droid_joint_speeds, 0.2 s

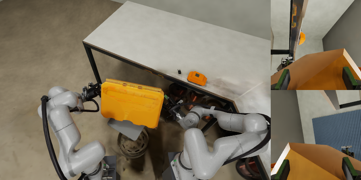R joints 91 -73 -130 -146 87 126 -95, 478 -210 998, 73 63 27, 7 32 -94, 91. L joints 29 59 -10 -98 -84 80 56, 614 240 995, 24 -94 26, 12 29 95, 91. Camera -178 22 2120, 55 -2 -83, -5 -100 -2

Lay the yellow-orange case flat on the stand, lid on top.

[0.19, -0.01, 0.09, 0.25, 0.35, 0.27, 0.45, 0.00, -0.17, 0.08, 0.03, 0.22, -0.12, 0.37, -0.59, 0.00]
